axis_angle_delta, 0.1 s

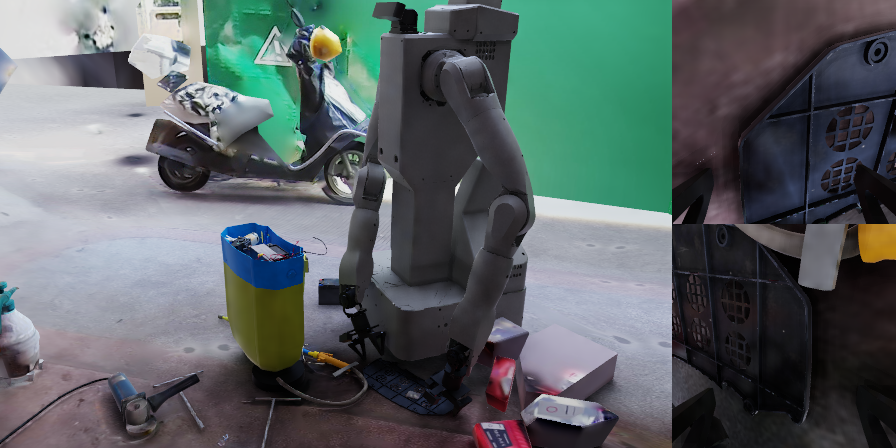R 236 136 41, -18 55 -81, 39 -72 -57, 89. L 124 443 26, 6 -25 -97, 37 -89 25, 89. Camera 942 1776 1176, -31 -89 -34, -94 33 0

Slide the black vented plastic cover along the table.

right position: 0.1 0.0 0.0; rotation: -0.35 -0.92 -0.17 0.1
left position: 0.2 -0.2 -0.3; rotation: -0.32 -0.34 -0.88 0.7; gripper: 9.0
